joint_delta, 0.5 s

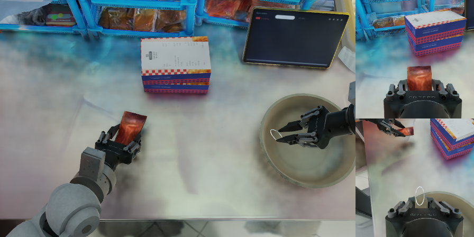R joints -105 -43 29 105 80 5 -40, 392 -255 129, 9 56 -82, 94 -32 -12, 24. L joints 79 -53 -4 -127 -47 41 -34, 435 109 43, 75 -25 -61, -32 -95 0, 56. Camera 157 -1 872, 35 -2 -94, -1 -100 2

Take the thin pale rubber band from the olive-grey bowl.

R472556521484486572467499 L422359648540497502285489
